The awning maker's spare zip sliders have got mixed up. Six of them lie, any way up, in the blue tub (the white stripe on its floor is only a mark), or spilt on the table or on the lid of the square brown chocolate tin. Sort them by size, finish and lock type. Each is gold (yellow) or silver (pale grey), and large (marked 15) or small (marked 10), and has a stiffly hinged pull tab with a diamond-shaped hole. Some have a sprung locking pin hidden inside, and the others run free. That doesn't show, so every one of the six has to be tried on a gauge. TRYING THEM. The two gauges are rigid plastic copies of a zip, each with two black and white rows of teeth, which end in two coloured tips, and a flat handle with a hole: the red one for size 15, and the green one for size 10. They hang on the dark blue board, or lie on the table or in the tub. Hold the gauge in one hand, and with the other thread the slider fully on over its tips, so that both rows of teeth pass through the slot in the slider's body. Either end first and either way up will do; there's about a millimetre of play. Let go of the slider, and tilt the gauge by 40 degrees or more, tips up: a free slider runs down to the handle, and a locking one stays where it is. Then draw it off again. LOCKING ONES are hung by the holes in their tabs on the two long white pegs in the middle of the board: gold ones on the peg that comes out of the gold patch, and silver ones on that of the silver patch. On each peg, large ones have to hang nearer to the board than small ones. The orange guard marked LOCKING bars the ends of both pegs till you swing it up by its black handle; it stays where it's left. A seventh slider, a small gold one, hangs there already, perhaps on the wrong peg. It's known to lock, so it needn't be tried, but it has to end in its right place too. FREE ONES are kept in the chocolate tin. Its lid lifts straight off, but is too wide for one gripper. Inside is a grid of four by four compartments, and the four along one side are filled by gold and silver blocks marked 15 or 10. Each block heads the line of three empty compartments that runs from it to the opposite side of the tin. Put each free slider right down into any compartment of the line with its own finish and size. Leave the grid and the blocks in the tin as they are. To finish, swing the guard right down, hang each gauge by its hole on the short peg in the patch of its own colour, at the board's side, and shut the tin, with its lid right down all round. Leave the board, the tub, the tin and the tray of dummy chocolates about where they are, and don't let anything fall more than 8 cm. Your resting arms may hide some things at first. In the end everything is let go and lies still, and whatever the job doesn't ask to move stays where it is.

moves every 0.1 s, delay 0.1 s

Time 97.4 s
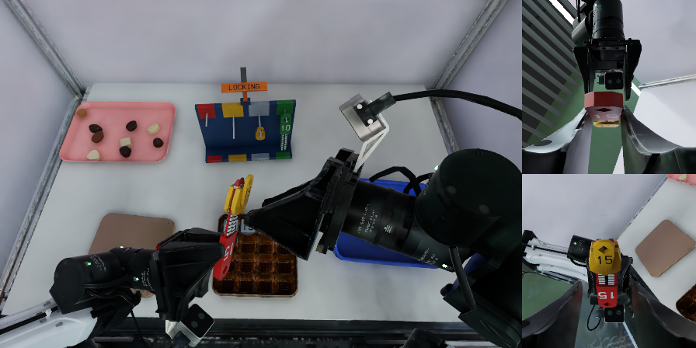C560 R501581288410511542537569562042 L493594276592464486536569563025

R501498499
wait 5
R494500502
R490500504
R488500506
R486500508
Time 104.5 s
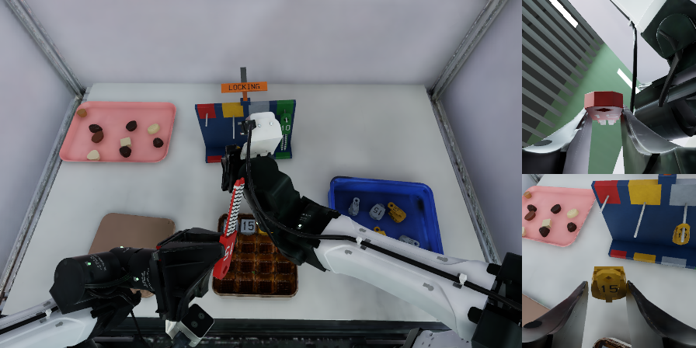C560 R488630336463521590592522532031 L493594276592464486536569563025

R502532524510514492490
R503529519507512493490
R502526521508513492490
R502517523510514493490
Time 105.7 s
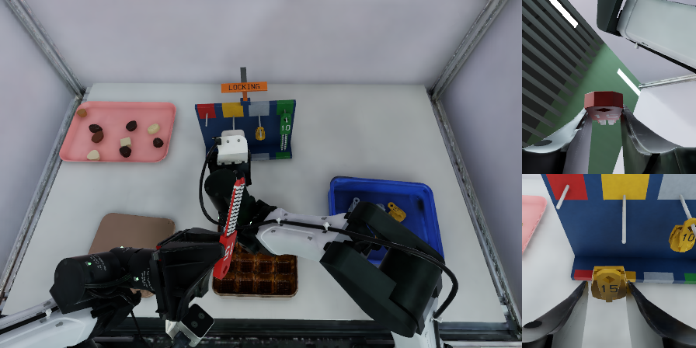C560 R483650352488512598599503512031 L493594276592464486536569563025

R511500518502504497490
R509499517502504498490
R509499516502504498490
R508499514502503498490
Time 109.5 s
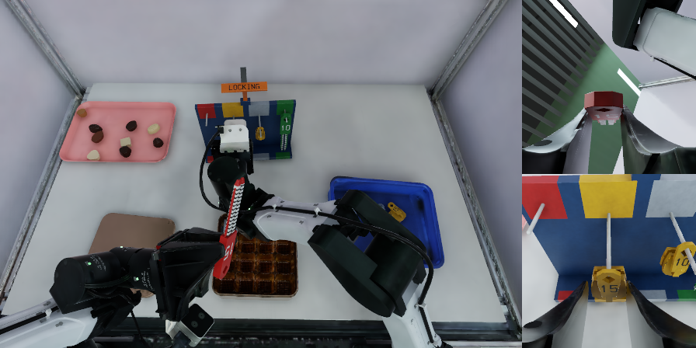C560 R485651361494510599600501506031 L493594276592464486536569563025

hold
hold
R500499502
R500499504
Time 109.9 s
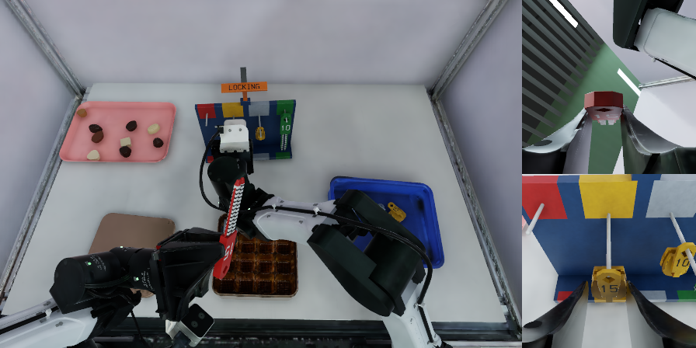C560 R485651361494510599600500506031 L493594276592464486536569563025

R500500507
R500501508
R500502507
R500503507
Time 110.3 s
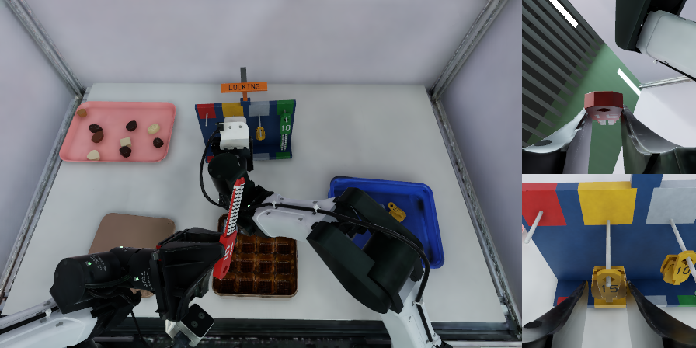C560 R485651363494509599600501506031 L493594276592464486536569563025

R499502507
R499502506
R499503507
R500504507
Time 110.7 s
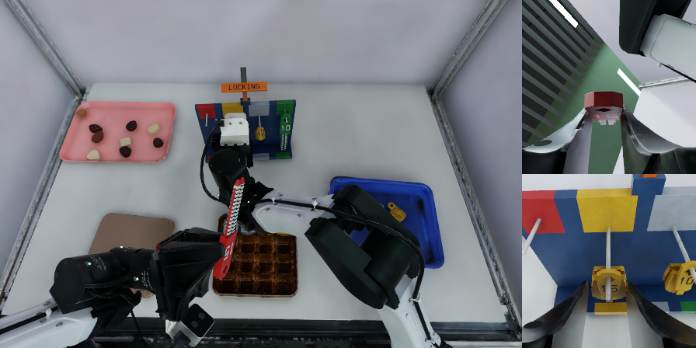C560 R485651365494508599600501506031 L493594276592464486536569563025

R500504507
R500504507
R500505507498499498490
R500505507498499498490
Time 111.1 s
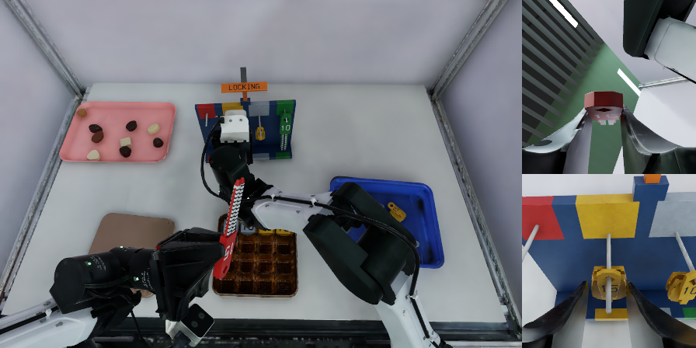C560 R485651368494508600600502506031 L493594276592464486536569563025

R500505507498499498490
R500505508498499498490
R500504507498500498490
R500505507498500497490
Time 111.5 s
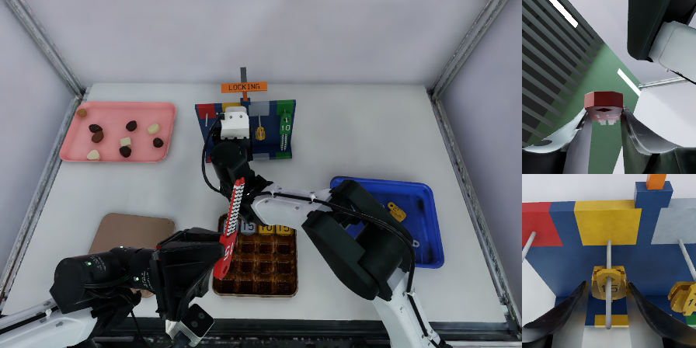C560 R485651370493508599600502506031 L493594276592464486536569563025

R500505507498500497490
R500505506498500498490
R500505507
R500505507
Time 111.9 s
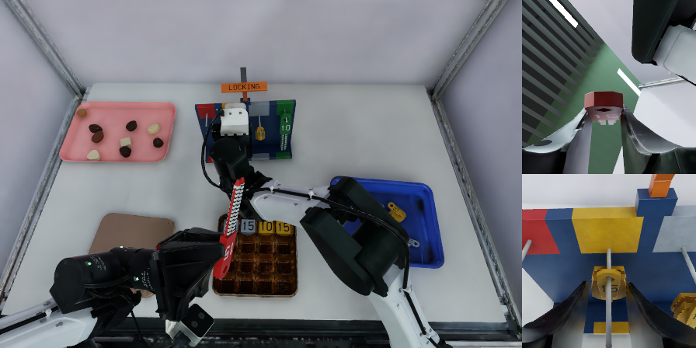C560 R485651373494508600600501506031 L493594276592464486536569563025

R500505507498499498490
R500504504498499498490
R500504501498499498490
R501504500498500498490
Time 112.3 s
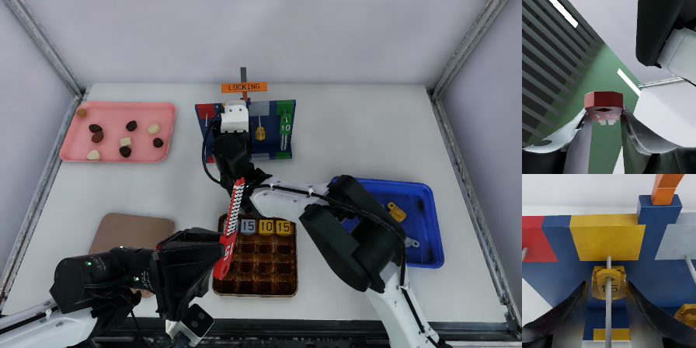C560 R484652375494508599600501506031 L493594276592464486536569563025

R501504499498500498490
R501504499498500498490
R501504499
R501503499
hold
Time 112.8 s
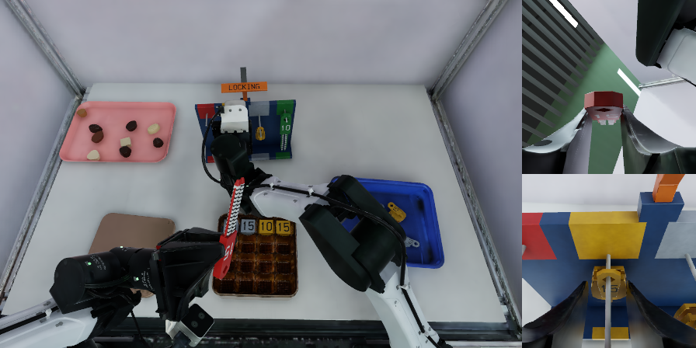C560 R485653374494509599600500506031 L493594276592464486536569563025

hold
hold
hold
R500499500500500500516
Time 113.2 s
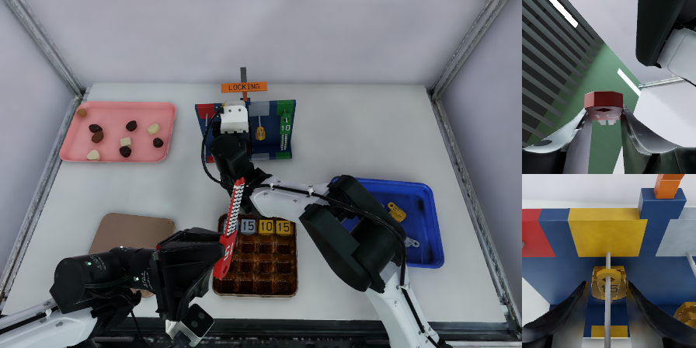C560 R485653374494510599600500507031 L493594276592464486536569563025

R500499500500500500516
R500499500500500500514
hold
hold
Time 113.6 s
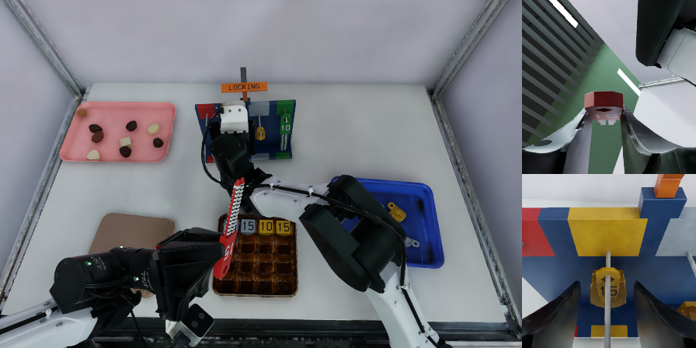C560 R485653374494510599600500507045 L493594276592464486536569563025

hold
hold
R500498490
R501497481
R502496466
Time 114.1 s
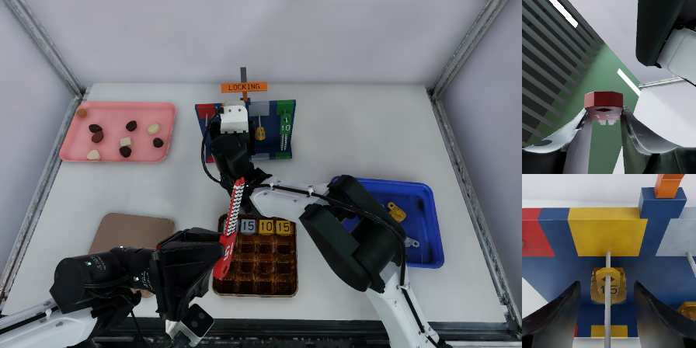C560 R485653374494510599600499507045 L493594276592464486536569563025

R504493454
R500483460502500503500
R497473460504500506500
R500471460504501507500
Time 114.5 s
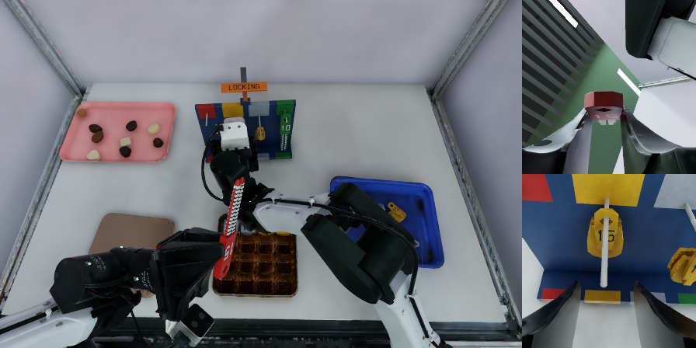C560 R486657364492515599599494509045 L493594276592464486536569563025

R517481458497500503500
R526486457490498500500
R536490464486497499500
R542495470484495498500
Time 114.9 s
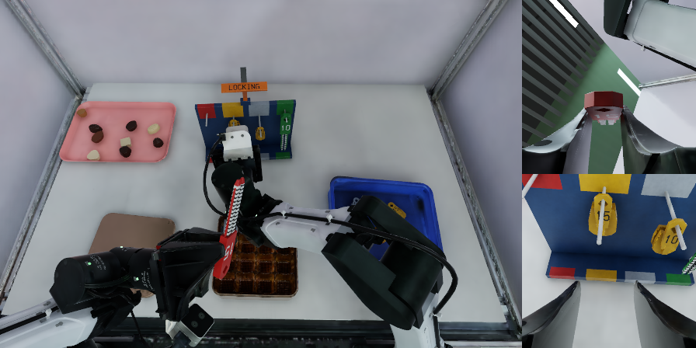C560 R489652354490518598599494511045 L493594276592464486536569563025

R545506473482494497500
R550518476481494494500
R549522476480493494500
R546521474481492494500
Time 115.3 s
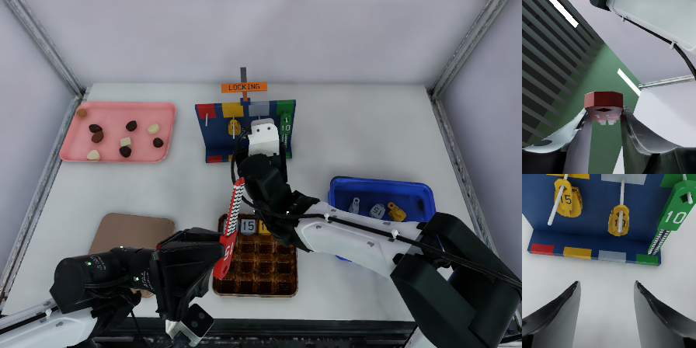C560 R503649348487531594598493516045 L493594276592464486536569563025

R534517477484493496500
R534515478485493496500
R536516478485493495500
R544519476483492494500
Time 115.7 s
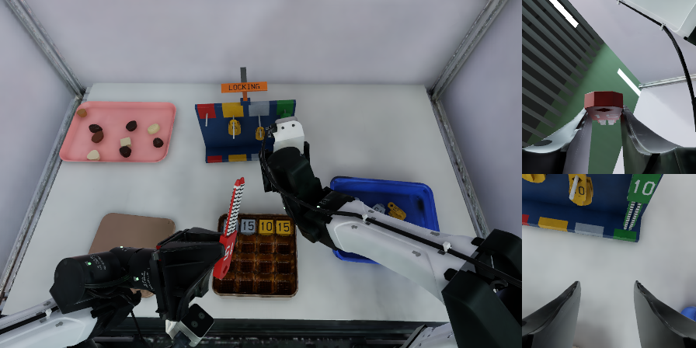C560 R514651345484544588597493521045 L493594276592464486536569563025

R537516479486494494500
R536515479486493495500
R535517477486492494500
R542520475484491494500
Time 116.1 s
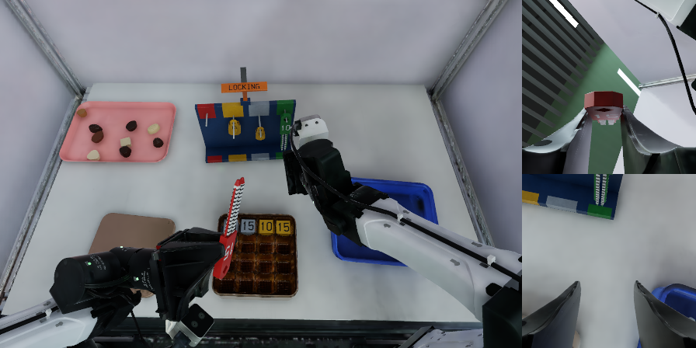C560 R526652342483555582596492525045 L493594276592464486536569563025

R537517478486493494500
R535516478486492495500
R534518477485490495500
R539518476483490494500
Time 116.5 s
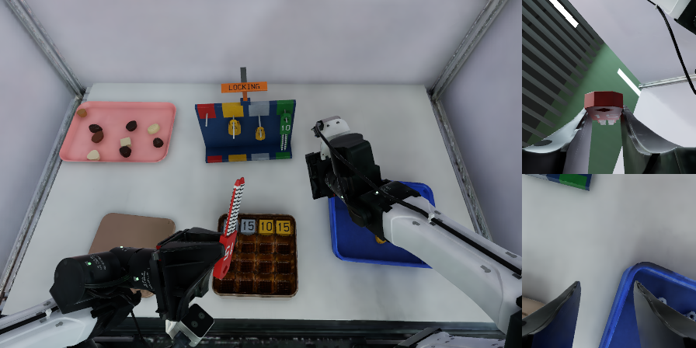C560 R539655340483565574595491530045 L493594276592464486536569563025

R534514480487492495500
R531512479487491496500
R530510481487490496500
R536508482486490496500
